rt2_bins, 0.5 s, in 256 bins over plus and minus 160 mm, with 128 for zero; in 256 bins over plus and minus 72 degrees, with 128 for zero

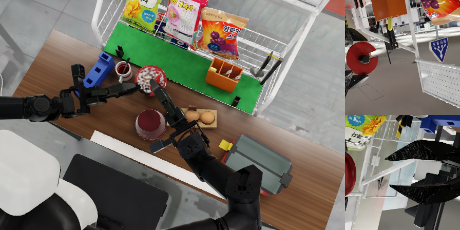R 488 -86 220, 58 81 6, -24 10 97, 57. L 452 -30 204, 53 -82 21, -24 10 97, 31. Camera 175 -279 1249, 22 9 -97, 39 -92 0

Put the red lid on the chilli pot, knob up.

0 128 128 128 128 128 128 127 143 108 137 132 130 127 182
